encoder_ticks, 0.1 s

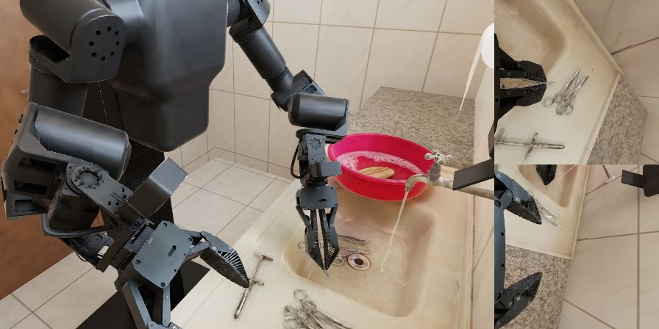R joints 19 -7 -28 -152 16 72 57, 372 -335 306, 77 22 -60, 25 -97 -2, 95. L joints -27 31 -52 -119 45 66 12, 389 -41 155, 39 -50 -77, -82 -57 -4, 5. Camera 496 -549 675, -44 75 -49, 86 50 0
2269,1968,1731,313,2233,2865,2699,95,1737,2397,1451,694,2556,2801,2185,5

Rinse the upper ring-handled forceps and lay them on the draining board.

2269,1968,1731,313,2233,2865,2699,95,1691,2362,1399,707,2519,2828,2119,0
